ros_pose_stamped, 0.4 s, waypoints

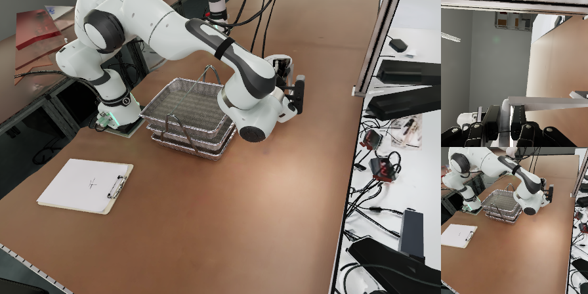R 698 213 276, 4 100 -3, 9 -3 -100, 13. Camera 874 -568 739, -37 57 -74, 90 43 -12
pose: {position: {x: 0.6980, y: 0.2133, z: 0.2760}, orientation: {x: -0.716, y: -0.020, z: -0.047, w: 0.696}}
gripper: {position: 0.0133}

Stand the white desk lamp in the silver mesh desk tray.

pose: {position: {x: 0.6533, y: 0.1721, z: 0.4202}, orientation: {x: -0.692, y: -0.129, z: -0.050, w: 0.709}}
gripper: {position: 0.0000}
